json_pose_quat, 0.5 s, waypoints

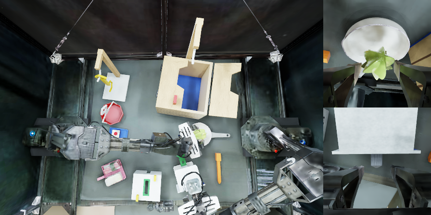R -244 -122 103, 16 3 -99, 26 -96 1, 42. L 10 -165 68, 22 -53 -82, 93 36 1, 49. Camera -1 1 881, 17 2 -98, 0 -100 -2
{"right": {"position": [-0.244, -0.122, 0.103], "rotation": [0.006, -0.988, -0.133, -0.081], "gripper": 0.042}, "left": {"position": [0.010, -0.165, 0.068], "rotation": [0.251, 0.540, 0.787, -0.164], "gripper": 0.049}}

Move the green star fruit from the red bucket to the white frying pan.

{"left": {"position": [0.011, -0.169, 0.053], "rotation": [0.261, 0.535, 0.784, -0.178], "gripper": 0.044}}
